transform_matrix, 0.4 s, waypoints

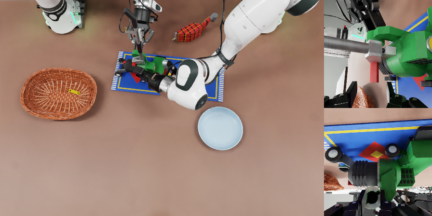R 223 -108 113, 86 -13 -49, 15 99 0, 27. L 348 -113 121, -55 -74 -38, 6 42 -91, 50. Camera 844 27 1039, -33 -2 -94, -2 100 -2
right matrix: -0.486 0.147 0.861 0.223 0.072 0.989 -0.128 -0.108 -0.871 -0.001 -0.492 0.113; gripper: 0.027
left matrix: -0.830 0.057 -0.554 0.348 0.524 0.418 -0.742 -0.113 0.190 -0.907 -0.377 0.121; gripper: 0.050

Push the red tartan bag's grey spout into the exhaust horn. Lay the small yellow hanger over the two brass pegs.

right matrix: -0.513 0.190 0.837 0.189 0.130 0.981 -0.143 -0.110 -0.849 0.035 -0.528 0.130; gripper: 0.026
left matrix: -0.836 0.100 -0.539 0.376 0.527 0.416 -0.741 -0.050 0.151 -0.904 -0.401 0.164; gripper: 0.052
